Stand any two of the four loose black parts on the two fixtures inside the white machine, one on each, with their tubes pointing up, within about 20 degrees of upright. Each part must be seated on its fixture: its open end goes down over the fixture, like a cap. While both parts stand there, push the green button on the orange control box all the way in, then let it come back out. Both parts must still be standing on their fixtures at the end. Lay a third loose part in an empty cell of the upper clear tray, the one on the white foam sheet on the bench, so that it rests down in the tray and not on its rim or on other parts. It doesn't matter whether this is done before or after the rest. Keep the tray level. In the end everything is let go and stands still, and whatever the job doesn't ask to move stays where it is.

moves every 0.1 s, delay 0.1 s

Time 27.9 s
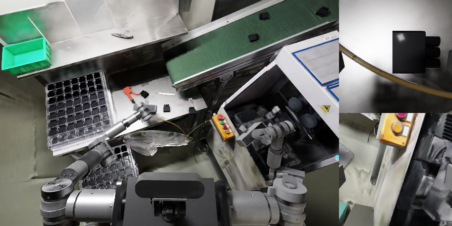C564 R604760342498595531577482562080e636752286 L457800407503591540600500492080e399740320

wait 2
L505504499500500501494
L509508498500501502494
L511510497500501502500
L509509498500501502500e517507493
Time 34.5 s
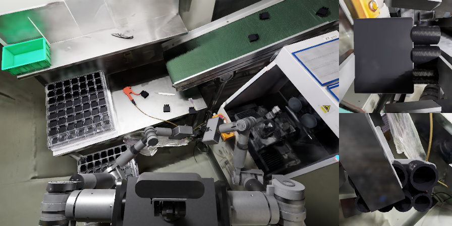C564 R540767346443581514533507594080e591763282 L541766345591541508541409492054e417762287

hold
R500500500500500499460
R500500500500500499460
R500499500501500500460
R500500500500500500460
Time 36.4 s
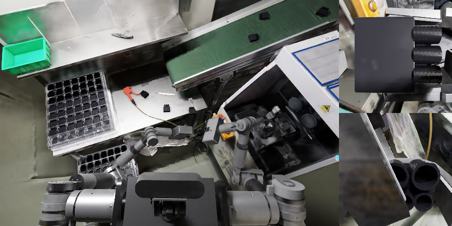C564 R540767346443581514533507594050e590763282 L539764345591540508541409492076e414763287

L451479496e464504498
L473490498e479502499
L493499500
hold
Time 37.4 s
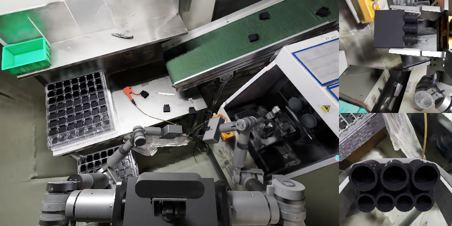C564 R546768351449584518544507590050e592762284 L527759344591541508541409492076e406764286

R563502535493529491490e513491519
R575499537493535490490e516489523
R585494536493540491490e518487524
R594489530493544491490e519485526
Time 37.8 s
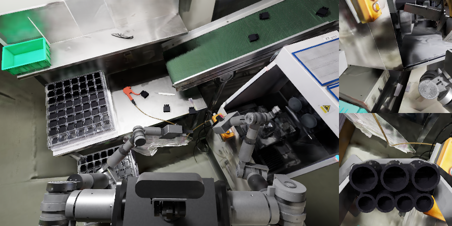C564 R578769365474592528584507554050e598758292 L527759344591541508541409492076e406764286

R600482523494548493490e521482527
R598478514496549495490e521481525
R597475504497550496490e521480524
R592473494497550497490e522479524
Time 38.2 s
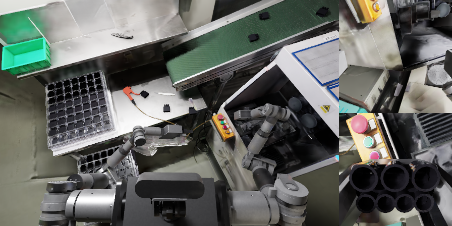C564 R620761371505596528598501481050e606751302 L527759344591541508541409492076e406764286

R581473487499548498490e521479521
R572473482500546500490e519479519
R560476478500541501490e517480517
R547479478500535501490e515483513
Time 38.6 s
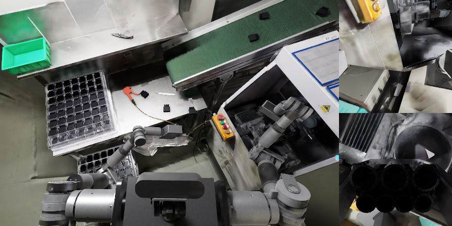C564 R651751362521596515563499422050e614743310 L527759344591541508541409492076e406764286

R536483480501528501490e512486510
R525488486501520500490e509490507
R514493492500512500490e505494504
R505497497500504500490e502497502
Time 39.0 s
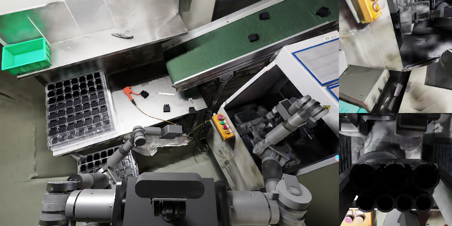C564 R662746356525597508535499406050e618738313 L527759344591541508541409492076e406764286

hold
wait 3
R514502502e500497502
R538508503501501500490e499493506
R540511501e498492506
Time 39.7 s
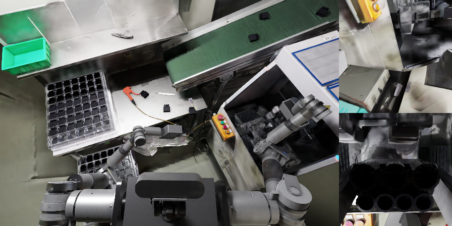C564 R671747356526596509533499406050e619737314 L527759344591541508541409492076e406764286

R518506500e499496503
R502502500
hold
hold
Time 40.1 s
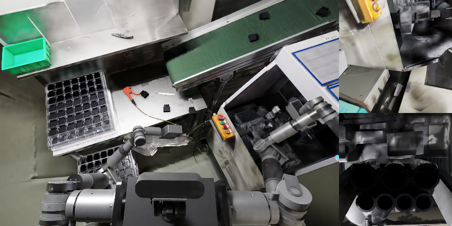C564 R676749356525596509533500405050e618735316 L527759344591541508541409492076e406764286

hold
R500502500499499501490
R499504501
R499505501499499501490
R498506501
R499506500
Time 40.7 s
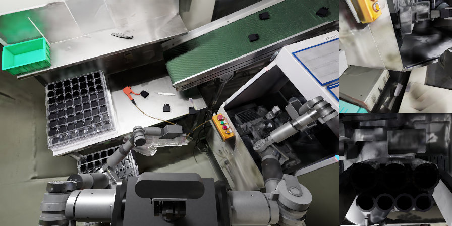C564 R675750356523597508534500406050e618735315 L527759344591541508541409492076e406764286

R500506500
R500506500e493501501
R500507500e492501501
R498508500
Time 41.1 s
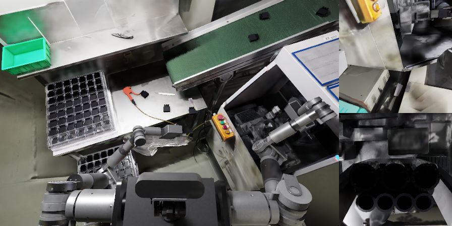C564 R675753356523597508534500406050e617736315 L527759344591541508541409492076e406764286

R498509499
R499506499
R499505500
R499506500
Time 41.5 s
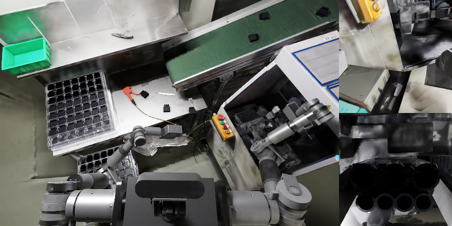C564 R675756356523597508535499406050e615738314 L527759344591541508541409492076e406764286

R499506499
R499504499
R500504500
R500504500
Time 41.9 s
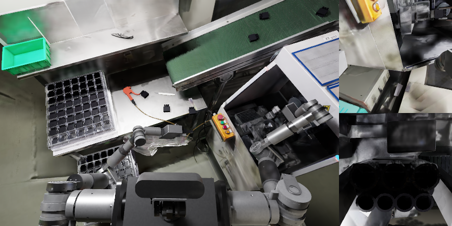C564 R675758356523597508535499406050e614739313 L527759344591541508541409492076e406764286

R500504500
R500504500
R500503500
R500503500
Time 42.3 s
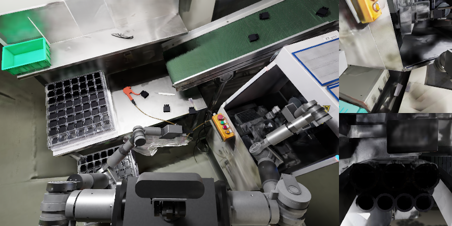C564 R675759356523597508535499406050e614740313 L527759344591541508541409492076e406764286

R500503500
R499503499
R499503500
R500502500
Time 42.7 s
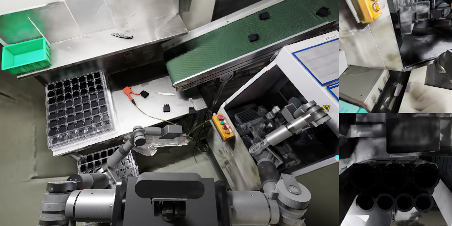C564 R675760356523597508534499406050e613740312 L527759344591541508541409492076e406764286

R500502500
R500503500
R500503500
R500500500
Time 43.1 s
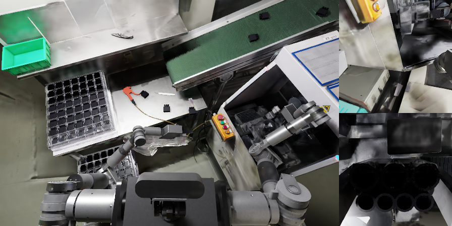C564 R675760356524597508534500406050e613740312 L527759344591541508541409492076e406764286

hold
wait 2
R500501500500500500525
R500501500500500500525
R500501500500500500519
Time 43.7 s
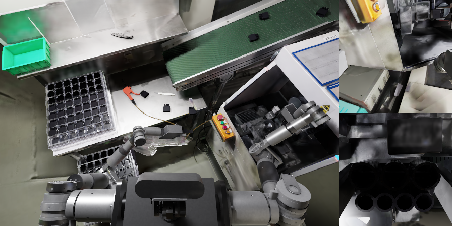C564 R675761356523597508535500406074e613740312 L527759344591541508541409492076e406764286

hold
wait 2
R497489499
R495478498
R493468498
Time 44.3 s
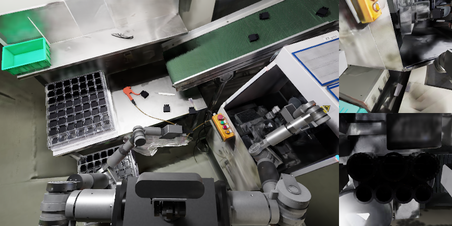C564 R673758356522597508534499406074e614739314 L527759344591541508541409492076e406764286

R491463497
R491465498
R491472499
R495485500e494490509
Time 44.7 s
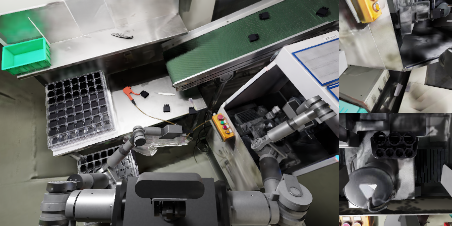C564 R669744354522597508534499406074e615734318 L527759344591541508541409492076e406764286

R500495501e493495505
R498499501
hold
hold
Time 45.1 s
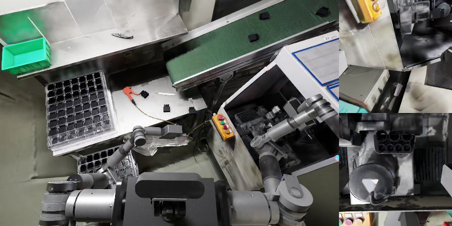C564 R669743354523597508534499406074e614732319 L527759344591541508541409492076e407763287

hold
L501506503500500502500e501499503
L502522511500499508500e504495511
L501542522501498516500e508490521
L497556532503497523500e511484530
L489563544505494529500e515479537
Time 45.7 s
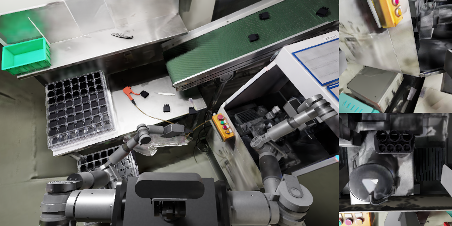C564 R669743354523597508534499406074e614732319 L526776353579560512561421493076e409759295

L476562556508492533500e517473541
L463551565511491534500e518469541
L451537574514489535500e519466541
L445519575515488533500e518465536
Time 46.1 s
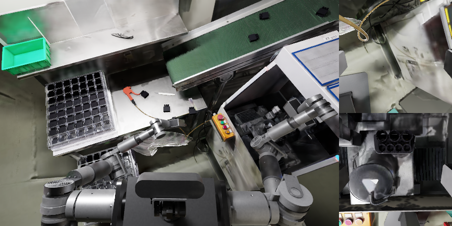C564 R669743354523597508534499406074e614732319 L510800380537587533592462496076e416748310

L445500572516489529500e516467531
L451487563516491523500e513471525
L461482548513493517500e509478518
L476486529508495511500e506486511
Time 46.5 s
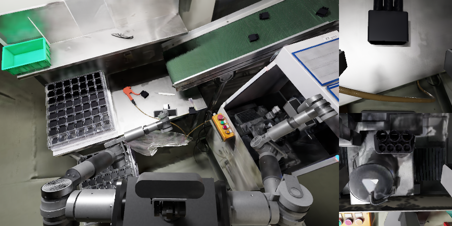C564 R669743354523597508534499406074e614732319 L488798406499584555600497506076e421738320

L492493511503498504500e504493505
L499498502
L500500500
hold
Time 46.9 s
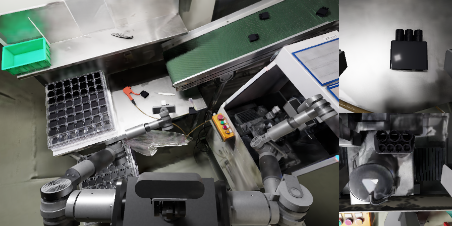C564 R669743354523597508534499406074e614732319 L486796409495582557600501508076e423735321

hold
L502505499500501500494
L505510498500501500494
L505513497500501500500e510513486
L506513497501502500500e511516482
L506513494
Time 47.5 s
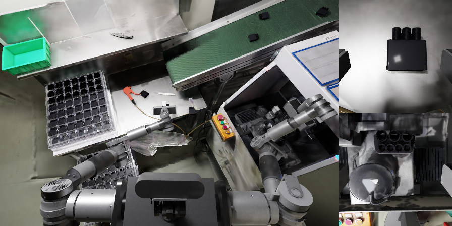C564 R669743354523597508534499406074e614732319 L488800409496581558600501506070e425738319

L504512497
L504513500500501499500
L503514501e509507490
L502514501e511507489
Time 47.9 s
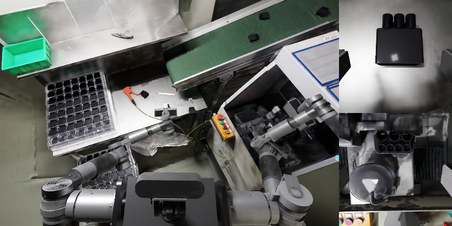C564 R669743354523597508534499406074e614732319 L489805409497581559600500504070e427740316

L505516498499501499500
L503513501
L499513505
L499509504
